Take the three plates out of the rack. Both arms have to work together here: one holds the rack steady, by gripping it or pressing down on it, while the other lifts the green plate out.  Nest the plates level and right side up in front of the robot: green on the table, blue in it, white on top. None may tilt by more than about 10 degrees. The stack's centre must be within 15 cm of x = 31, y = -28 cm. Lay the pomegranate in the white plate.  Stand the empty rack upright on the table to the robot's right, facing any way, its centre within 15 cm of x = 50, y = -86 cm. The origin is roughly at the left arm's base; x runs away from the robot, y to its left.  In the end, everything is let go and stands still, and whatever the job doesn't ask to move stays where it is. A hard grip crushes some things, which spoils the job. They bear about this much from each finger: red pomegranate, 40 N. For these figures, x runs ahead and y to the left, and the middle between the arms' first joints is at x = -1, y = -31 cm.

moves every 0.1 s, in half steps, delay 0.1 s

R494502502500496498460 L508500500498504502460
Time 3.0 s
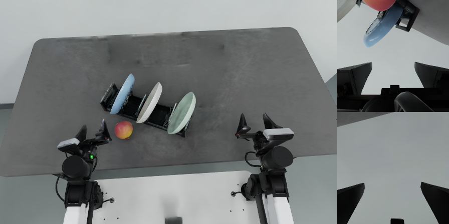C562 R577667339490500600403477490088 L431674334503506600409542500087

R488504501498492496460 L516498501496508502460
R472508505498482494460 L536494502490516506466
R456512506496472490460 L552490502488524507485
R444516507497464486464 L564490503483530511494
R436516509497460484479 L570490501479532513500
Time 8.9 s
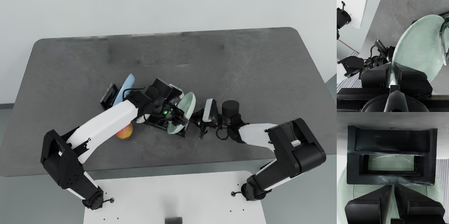C562 R518693349410533530469503405004 L518674335568573505447544573004

R510528500490508492500 L508480496
R510528500490508492500 L518454493
R510528500490508492500 L529428487
R510530500490508492500 L535408486
R510528500490508492500 L531416489
R510528500490508492500 L518442491
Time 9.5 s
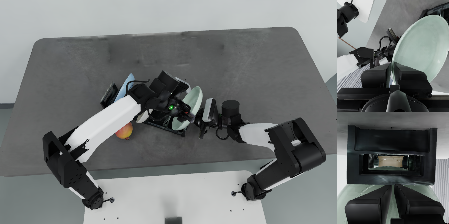C562 R518693349410533530469503405004 L523661333569572505449544574004

R510530500490508492500 L510446490500500506496
R510530498490508492500 L504444490506504508496
R510528500492508492500 L487454487513512513496
R510528500490508492500 L471470487519520515496
R510526498490508492500 L457488486525524519496
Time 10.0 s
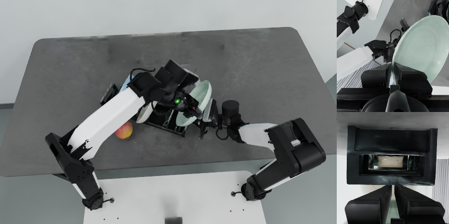C562 R518693349410532530469503405004 L526648330567574503453539579004

R510526500490508492500 L451492486527528521496
R512512499490508492500 L449490486529530521496
R514498499492508492500 L449488484531532519496
R520482495492510494500 L447488484531532519496
R524466495494510496500 L449488484531532519496
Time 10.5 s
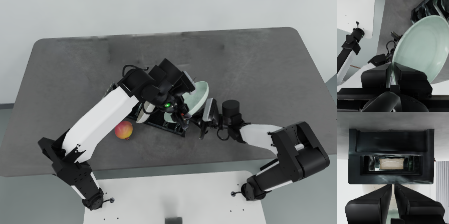C562 R519693348412537531467500406004 L516646325557582504470517594004

R524470495492518494540 L449488484531532519496
R520484495486526493540 L449488484529532519496
R510498496482536491537 L447488484529530519496
R504506500478542491518 L447488484529530519496
R502506504478544491507 L441494483529532521496
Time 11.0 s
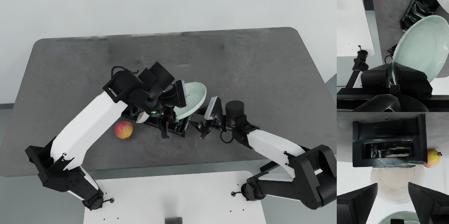C562 R522687346420543542452496412050 L505643321547588509494493600004

R504506504478546491500 L437502481529532521496
R504502506482544493500 L429514479527530521496
R506502506484542493500 L425518479525526519496
R506502506486534495500 L439516485519520515496
R506500506488532495500 L441516487519518515496
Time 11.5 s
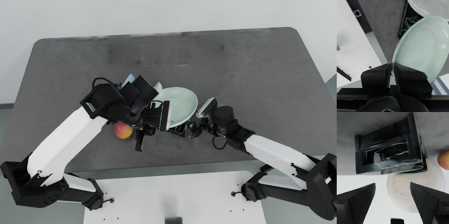C562 R521687346437554556429489431054 L491645315537592516521476595004

R504498504488532493500 L435522485519520515496
R504498504488532493500 L431522483519520515496
R506500504488534493500 L431522483519520513496
R508502504488534493500 L429522483519520515496
R506500504490532496500 L431522483519518515496
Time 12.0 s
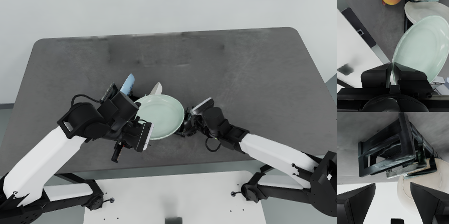C562 R520687345452562561416486448054 L476651309531593522539467586004

R506500504488534495500 L433522483519518515496
R506500502488534493500 L439520485517516513496
R508500502490532494500 L448516490513514513496
R510500502494522496500 L466508494510508508496
R508498504492528494500 L472506495508506506496
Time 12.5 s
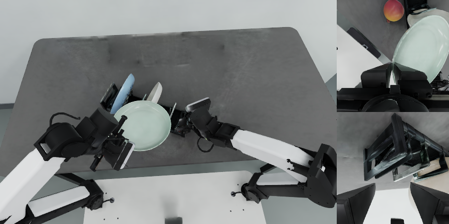C562 R519687344467570563407486467054 L464656305527592529553461575004

R504498504490536494500 L470508493508506506496
R508500502492530494500 L476504495506504506496
R512502501490534494500 L484500499
R508498500488540491500 L490500502
R506498498486544489500 L492500500
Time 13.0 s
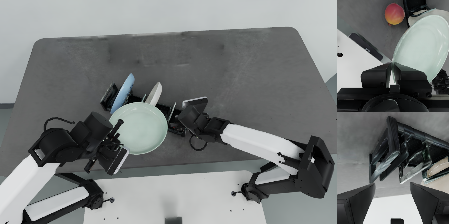C562 R518687344483577562401488488054 L460657304525592530558460571004

R510500498485546487500 L492500500
R512500499485546487500 L492498500
R512500497485546487500 L494500500
R514506499488540489500 L496500500
R516510503492534490500
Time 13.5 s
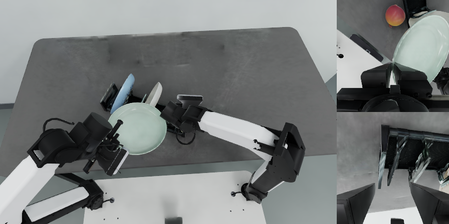C562 R516687343506586551402495521054 L459657304524592531558461571004

R516510507496524492500
R516510511498516492500
R514506509502508494500
R512502507502504496500
R510498506504504496500
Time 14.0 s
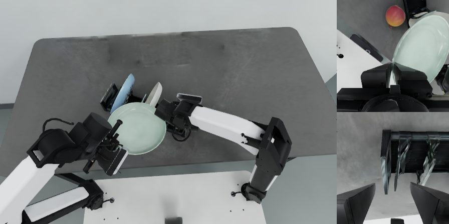C562 R517689344515588546405499533054 L459657304524592531558460572004

R510498506504504496500
R510498506504504496500
R510498506
R508498504
R506498502
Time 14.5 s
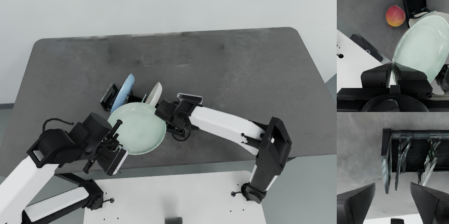C562 R517689344516587547406499534054 L459657304524592531557460572004

hold
hold
hold
hold
R502510506
R505520512
